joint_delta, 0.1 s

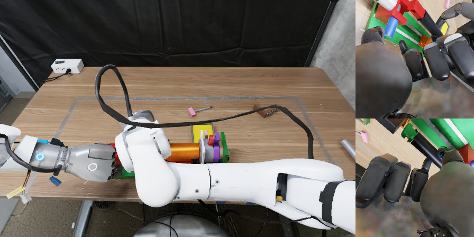R joints -16 -13 -85 -114 -86 -61 74, 419 149 123, 3 -8 -100, -100 -4 -3, 18, tips -54 -151 226, -52 -177 225, -27 -140 130, -8 -146 121, 9 -152 116. L joints 82 70 -11 -127 115 -47 42, 363 226 97, 67 3 -74, 4 -100 0, 34, tips -61 150 219, -61 193 218, -28 152 127, -8 158 118, 9 162 111. Camera 64 4 642, 67 3 -74, 2 -100 -2

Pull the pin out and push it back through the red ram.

R500500500500500500500483t500501500i500500500 L472495528514515499507502t500501500i500500500m500500500r500500500
